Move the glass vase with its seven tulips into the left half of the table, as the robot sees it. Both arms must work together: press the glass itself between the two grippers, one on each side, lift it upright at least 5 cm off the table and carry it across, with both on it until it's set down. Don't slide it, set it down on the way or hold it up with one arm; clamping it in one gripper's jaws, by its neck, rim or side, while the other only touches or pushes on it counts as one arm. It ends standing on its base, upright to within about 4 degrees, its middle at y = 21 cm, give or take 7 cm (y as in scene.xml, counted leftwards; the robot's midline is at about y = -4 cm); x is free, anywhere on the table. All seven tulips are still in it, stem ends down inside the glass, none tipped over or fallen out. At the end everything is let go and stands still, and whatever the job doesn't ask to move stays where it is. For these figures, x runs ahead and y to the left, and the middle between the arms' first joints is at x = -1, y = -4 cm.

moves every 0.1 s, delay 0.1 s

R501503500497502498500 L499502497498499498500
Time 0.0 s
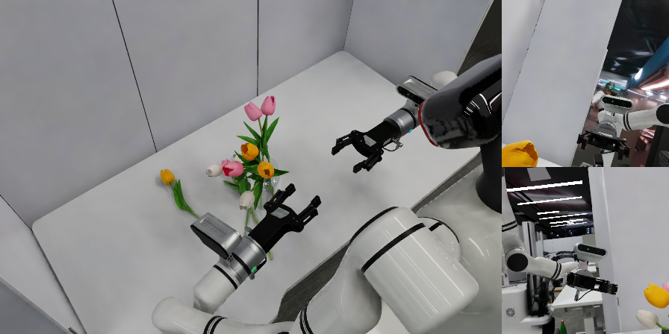C553 R545685391420502440441508580061e620660395 L522677363567492573567465435061e510661285

R502506501494504496500 L499505494497497496500
R503511501489507493494 L498510490495495494491
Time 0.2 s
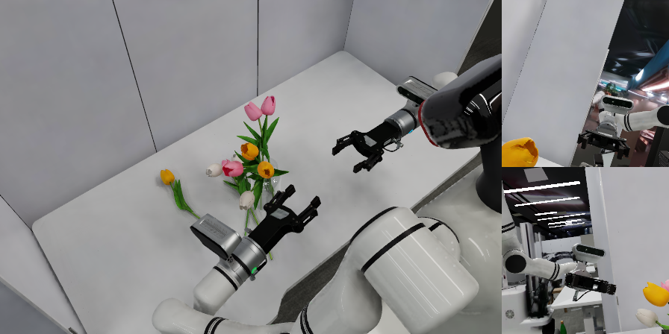C553 R546686391419501442442511581061e621660394 L521677363567492574567463436061e510661285

R503515502486509491494 L497513489493494492491
R504516501486509491492 L496516488491493491488
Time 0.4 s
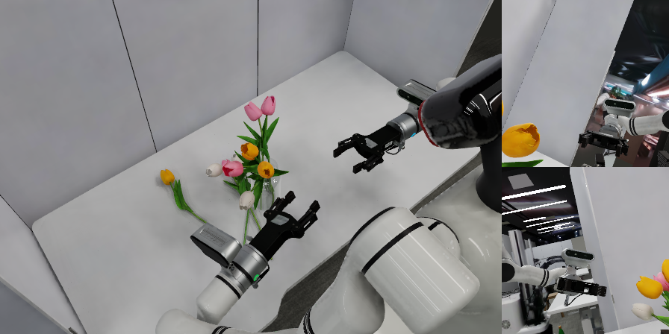C553 R546688392416501446448522582058e622662391 L521679361564492577568457440056e512661282

R503515501486509491495e513507482 L496517488491493491492e509498483
R502515502485509490493e513507481 L496519489492493491489e507498484
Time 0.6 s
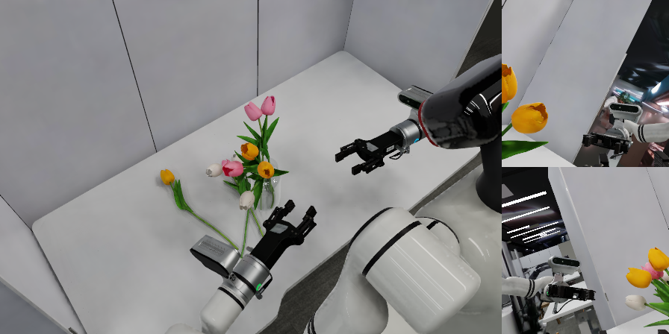C553 R547690392413501450453530583054e623663389 L520682359560493579567451444051e514661281

R503515504485510491495 L495520489492492491493
R502514503486510491494 L495520490492493491490
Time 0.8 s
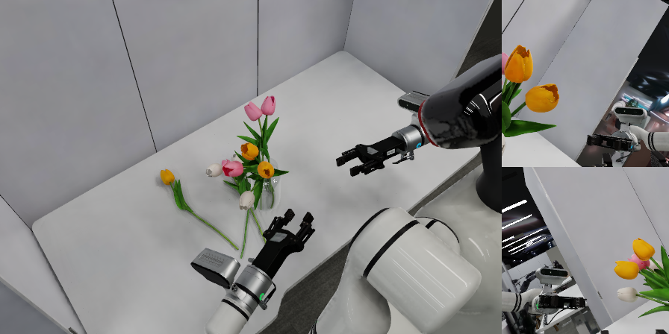C553 R548693392411503455461543581050e626664385 L520685357556494583566444451045e515661277

R501514502486510491500 L496521491492493491493
R500514502486510491494 L496522493491494491489
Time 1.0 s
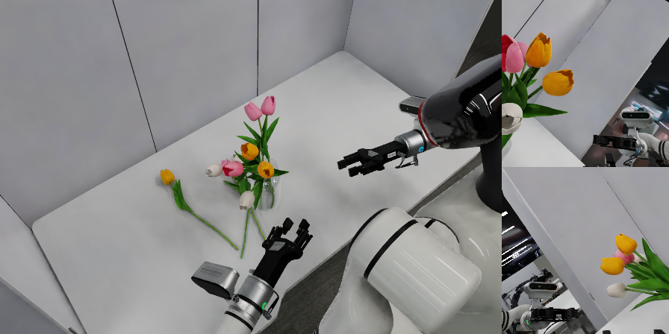C553 R548697394407505463472556578045e627665380 L518691354550496587565435460037e516661276

R500514502486509490495 L496523494491494491492
R500513502486509491493e514502479 L496523495492493491489
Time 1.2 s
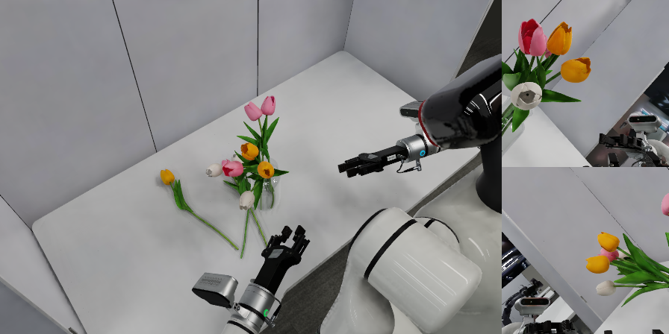C553 R548700394405508468481566573042e627666376 L517695353546498589562429467031e517661275

R500512503486510491495 L496523495492493491493
R502513505486510490494 L496523497492494491490
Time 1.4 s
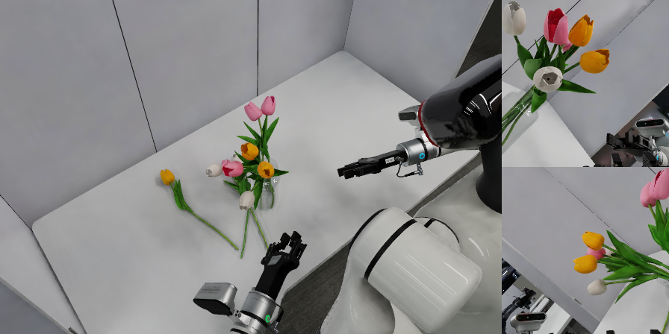C553 R548702394404511473490575566037e630666371 L516700352541501591559423474025e517661275

R500512505487510491500 L496523499492494491492
R499512505486510491494 L495523502492494492489
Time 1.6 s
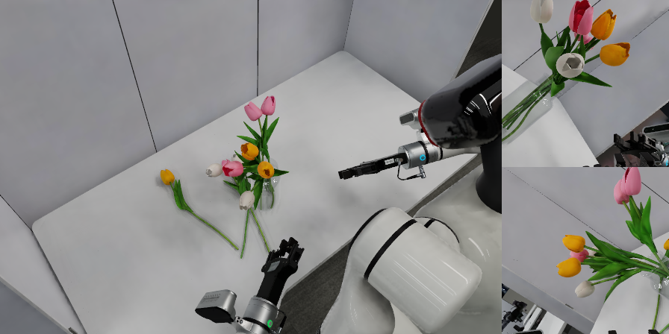C553 R548705395404515478500582558034e633666367 L515705351537504593554418482019e517661275

R499512505486510491495 L495523503492493492493
R498512505487510491493 L495522504492493491493
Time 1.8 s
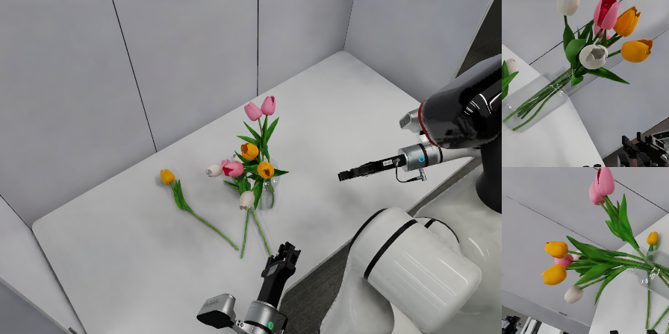C553 R548707396403520483509587548030e635666364 L514709351533507594550414489012e517661276

R498511505486510490495 L496522505492493491500
R498510505486510490500 L496521508492494491492
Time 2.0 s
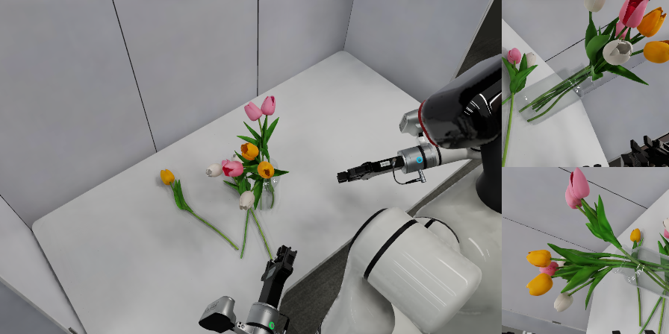C553 R547710396404525487518591537026e637665361 L513714352529511595545411497007e518661277

R497511505487509491500 L496520509492494491500
R497512505487509491500 L496519511492493492500
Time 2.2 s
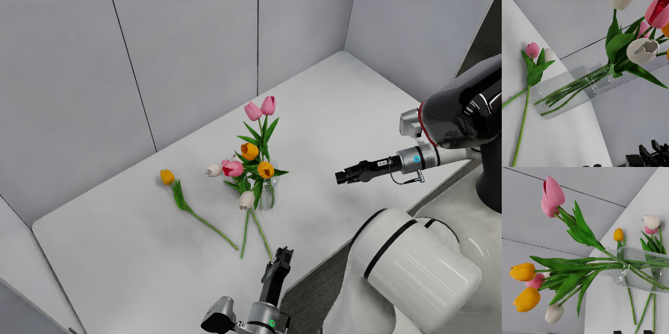C553 R546712397405530491527593526025e638665358 L512718354525515596538408504000e519662277

R496511504487509490500 L496519512492493492500
R496510504487509490500 L498518513492493492500
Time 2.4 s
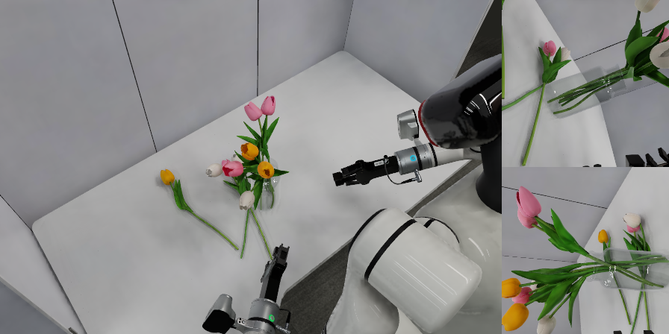C553 R545714398407536493535593513025e639665357 L510722356522519596532406512000e522663278

R495509505487509491500e509498502 L498516516492494492500
R495509505487509491500e509499506 L499515519492494491500e512501498
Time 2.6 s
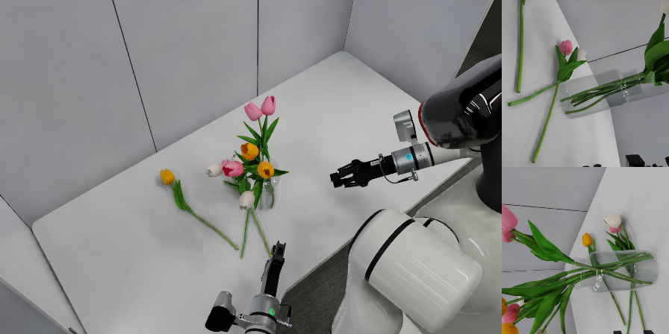C553 R544716399409541495541591500025e640664356 L509725359518524595526405519000e525663278

R497510507489508490500 L498513520492494492500e510500497
R498506505494504494500 L497507511496496496500
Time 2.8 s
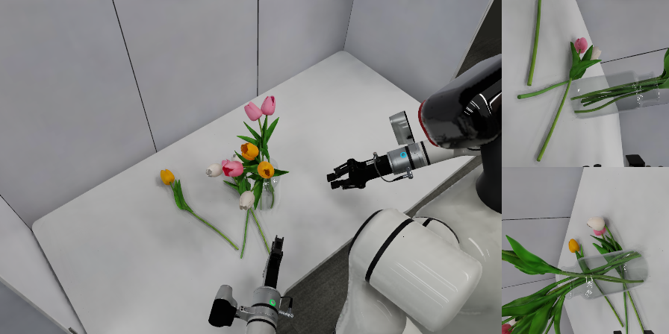C553 R543718399412547497547587488025e641664357 L509728364516528595519405525000e527664278

R496503503496503496500 L499505510497496497500
R495504502493505495500e509499513 L499505513496496495500
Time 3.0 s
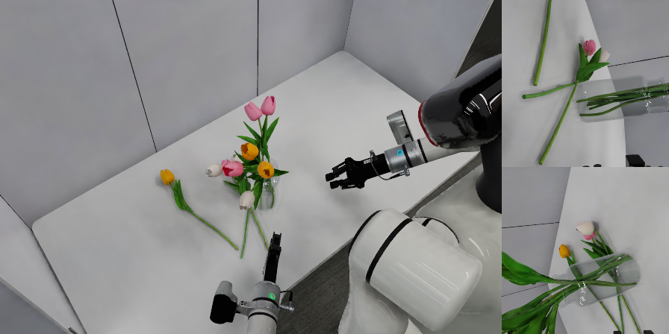C553 R543719400414551497550585482025e641664359 L508730366514531594515405529000e529664278

R494502502494504496500e512499516 L501504513496497496500
R500504505497502496500 L500504509497498497500
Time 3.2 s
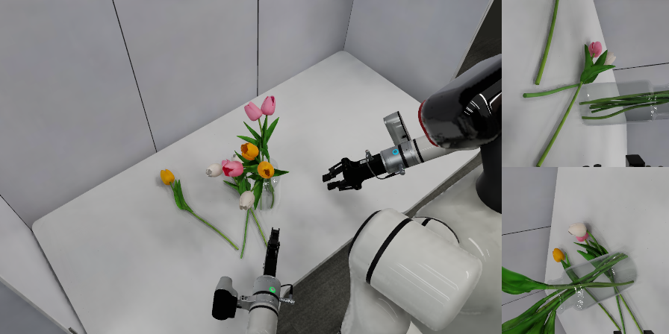C553 R541720400415553497552582475025e642664360 L508730369512533594511406532000e530664278

R500503504498502497500 L501503507498499498500e496498495
R498501501498501498500 L501502507498499498500e494498494
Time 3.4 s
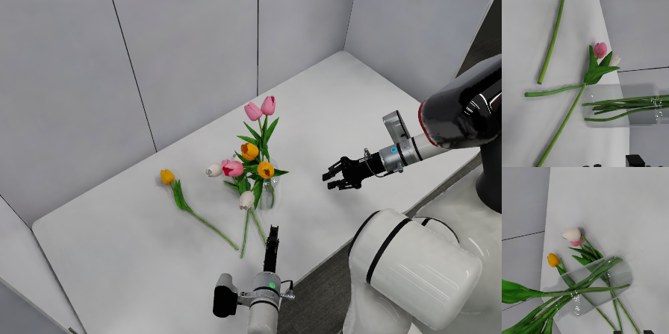C553 R542721401417555498553580472025e643664362 L508731370512534593508406533000e530664278

R498501500498501498500e511497515 L497501505
R497501500498501498500e514496519 L498502504498499499500
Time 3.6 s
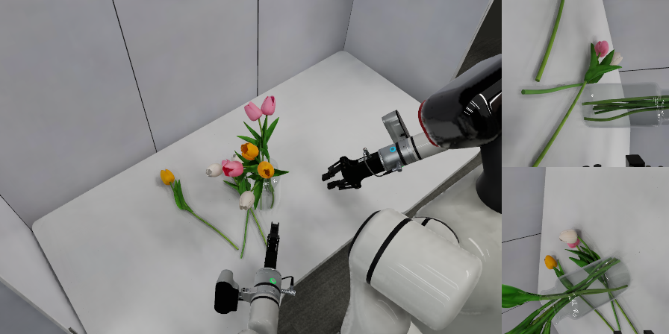C553 R542721401417556497554579470025e643664363 L509731372512535593507406534000e530664277

R501502504499501498500 L499501505498499498500
R500502504498501498500 L500501505498499499500
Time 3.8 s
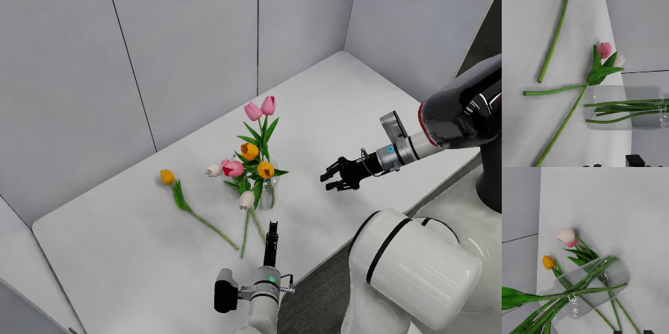C553 R541721401418557497555577468025e646664367 L508732373511536593505407536000e529664277

L501502503
Re508497510 L502501502e495498496
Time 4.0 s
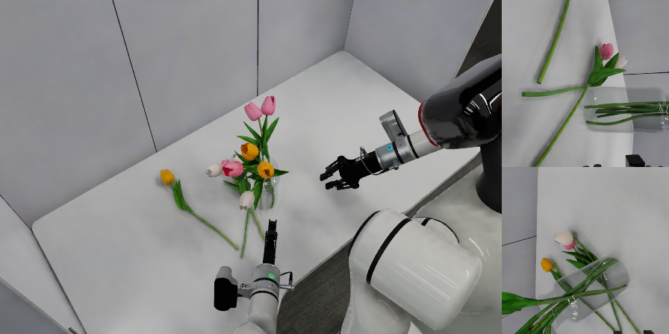C553 R540721402418558497555576466025e646664368 L507732374511537592505407537000e530664277

Re508497509 Le494498496
R502501502 L498501499
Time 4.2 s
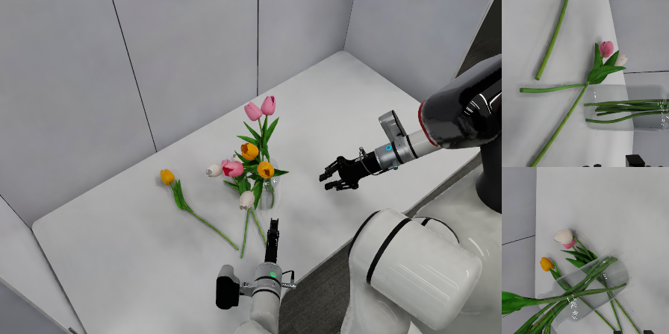C553 R540722401419558496556576466025e647663370 L508732374511537592504407537000e529663276

hold
R499500498
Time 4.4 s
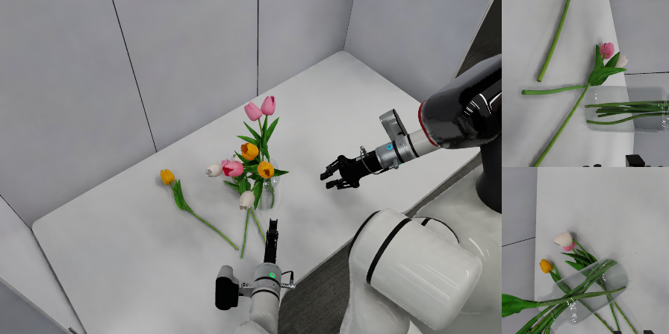C553 R541722402419558497556576466025e647663370 L508732374511538592505407537000e529663276

hold
hold
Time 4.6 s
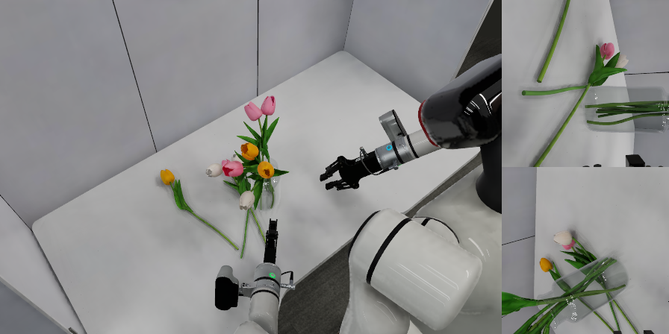C553 R540722402419558496556576466025e647663370 L508732374511538592505407537000e529663276

hold
hold
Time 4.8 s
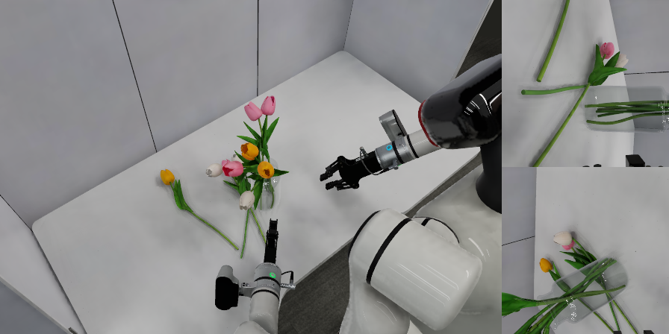C553 R540722402419558496556576466025e648663370 L508732374511538592505407537000e528663276

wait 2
R494504503498503499500 L493503507501497500500
R488507507497506498500 L487506515502494499500
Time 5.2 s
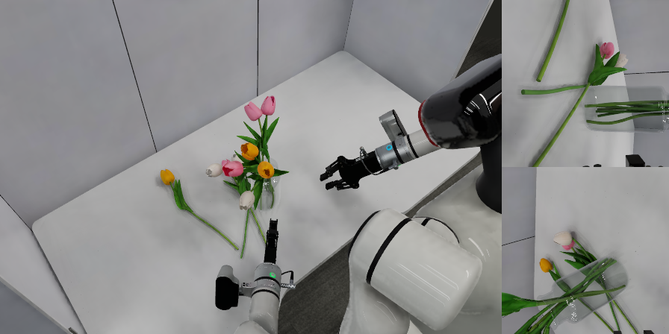C553 R540722402419559497556575465025e647663370 L508733374510538592504407537000e528663277

R481510509496508497500 L482506525502491499500
R477511511495509497500e482504511 L480507529502490499500
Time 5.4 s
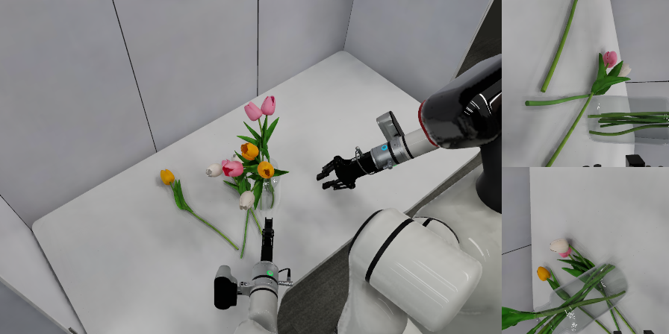C553 R538724404420560499555573460025e644664371 L504734378506537593502407537000e528664280

R477510510495509498500e484502515 L482507528503490499500
R478511512495509497500 L483506529502489499500
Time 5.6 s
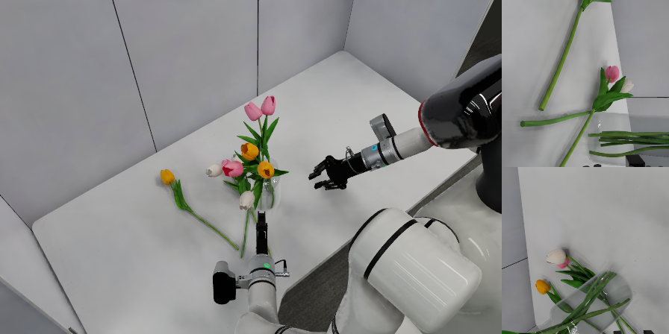C553 R533727406422562502553569452025e640665373 L500737383499536593500407536000e527665286

R477513512494511495500 L483506532501487499500e500502526
R478508506495508497500 L487505525500490499500e497501519
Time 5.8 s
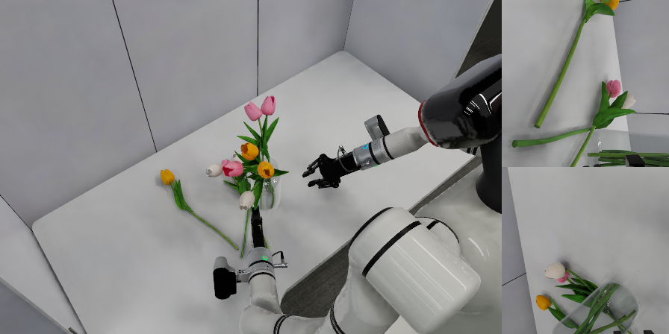C553 R530730410424565506551566445025e636665374 L496738389491535593497406535000e527666292

R477509504494510497500e474501505 L488505524498488498500
R477513509491514495500e474498516 L486506527496485499500
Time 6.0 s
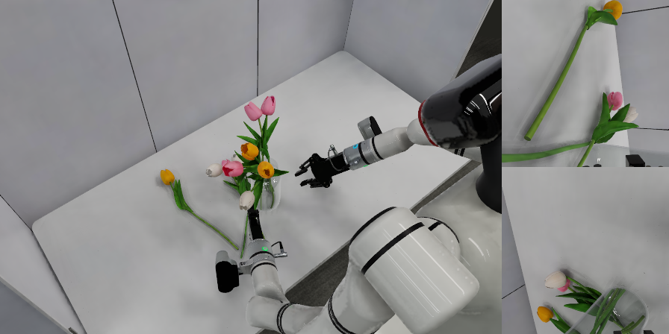C553 R526732411426567509548561438025e630666374 L493739393484536592494407535000e527666295

R475511509492513494500 L490506526494482496500
R476509509493514494500 L491506524492481495500
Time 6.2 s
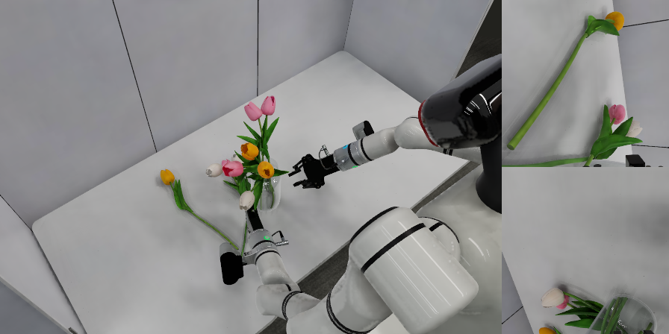C553 R522735413430571512543554428025e625666378 L490740398474538589492408537000e526666297

R479507505496508496500 L498507521494486494500
R482505503 L505509520495491493500e488496521
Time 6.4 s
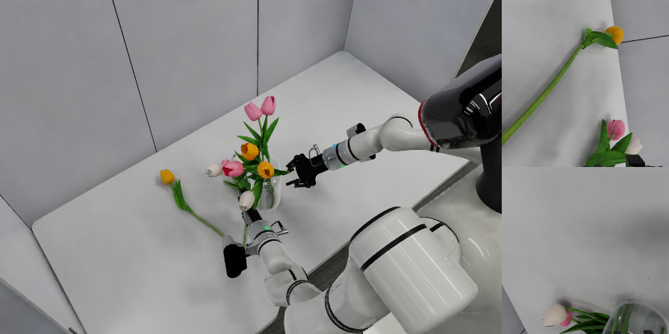C553 R517737415434574514537548421025e620665381 L488740402466540585489408539000e525666299

R488503501 L510508516496495494500e491497517
R490500497e496496512 L510504510498498496500
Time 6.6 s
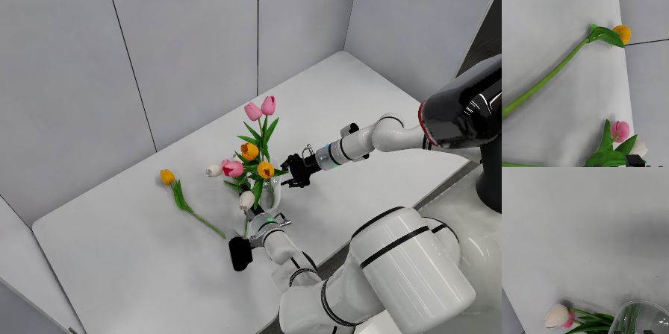C553 R514738416435575515537548421025e617664384 L489741405464544582484410541000e523665302

R491497494499499502500e500496512 L510501506501500497500
R493495497 L512499506501502498500
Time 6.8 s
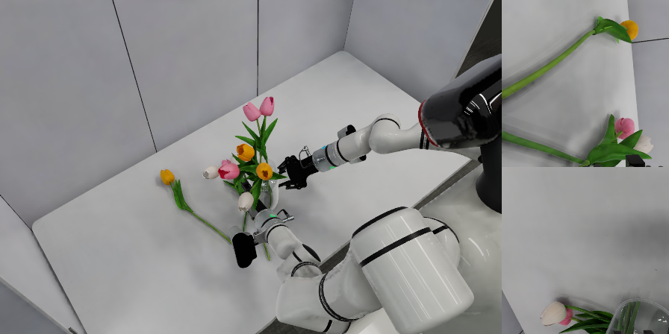C553 R513738415435575514537547420025e616663386 L490742406464545581481411541000e522665304

R493495496 L512499506500503499500
R490493493499499503500e500496511 L513499507501503499500
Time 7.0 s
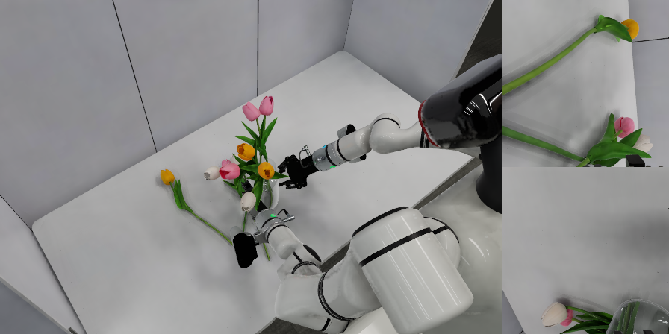C553 R513738415435575514538548421024e616662387 L491742407464545581481411541000e522665304

R488492491499498504500e501495514 L515499507501504499500
R488490494500498504500 L518499509500505499500
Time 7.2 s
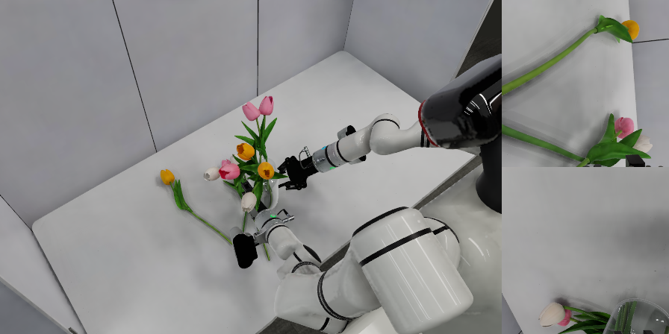C553 R513739415435575514538547420024e616662389 L490742407464545582481411541000e521665304

R488490493499499504500 L518499509500504498500
R486489491499499504500 L520499510501504498500
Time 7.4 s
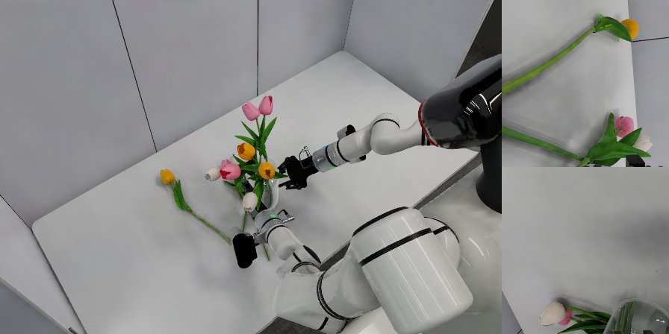C553 R513739415435575514538548421024e617661391 L490742407464545582481411541000e521665304

R485488490499498504500e497495511 L522499510501505498500e496498505
R484488489498498505500e497494513 L524499511500506498500e496498505
